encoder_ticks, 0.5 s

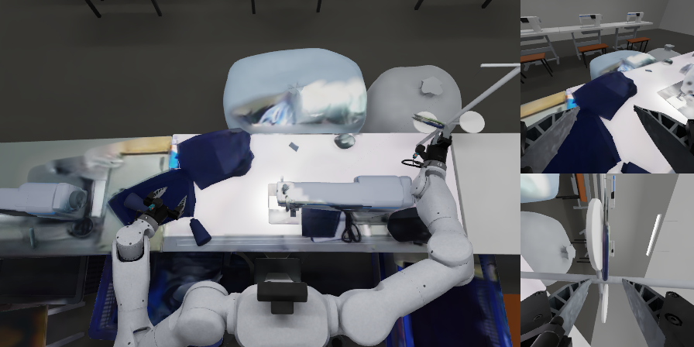R joints -3 -27 -46 -60 35 6 -36, 596 -604 270, 92 -37 -10, 9 -4 99, 45. L joints 139 -43 -134 -113 -39 27 -38, 361 393 232, 76 -32 -56, -40 -92 -1, 83. Camera 145 18 1352, 26 5 -97, 1 -100 -5
2018,1745,1520,1362,2442,2116,1641,45,3624,1559,523,766,1599,2358,1619,83

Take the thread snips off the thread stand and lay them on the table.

1992,1710,1530,1419,2458,2095,1654,44,3624,1559,523,766,1599,2358,1619,83
